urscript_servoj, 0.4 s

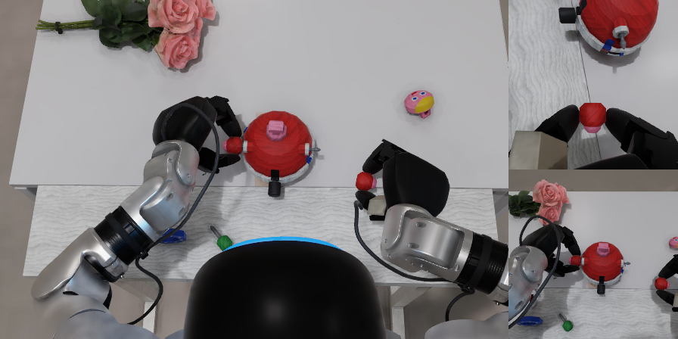R joints -38 -53 58 -32 45 66 -71, 266 -114 73, 31 45 -83, 95 -23 23, 23, tips -9 62 126, -13 93 124, -48 36 55. L joints -39 37 -42 -5 4 47 6, 327 74 79, -3 -63 -77, 100 -7 2, 23, tips 18 68 124, 18 98 128, 51 47 52. Camera -1 2 845, 35 5 -93, -1 -100 -6
servoj([-0.6600, -0.9219, 1.0142, -0.5629, 0.7798, 1.1484, -1.2445]) # right
rq_move(194) # right
set_thumb([-0.009, 0.062, 0.126]) # right
set_index([-0.013, 0.093, 0.124]) # right
set_middle([-0.048, 0.036, 0.055]) # right
servoj([-0.6854, 0.6388, -0.7414, -0.0938, 0.0618, 0.8238, 0.1041]) # left
rq_move(192) # left
set_thumb([0.018, 0.068, 0.124]) # left
set_index([0.018, 0.098, 0.128]) # left
set_middle([0.051, 0.047, 0.052]) # left

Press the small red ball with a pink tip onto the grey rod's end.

servoj([-0.8149, -0.8218, 1.0908, -0.4337, 0.6981, 1.1444, -1.1674]) # right
rq_move(255) # right
rq_move(255) # left
set_index([0.018, 0.099, 0.128]) # left
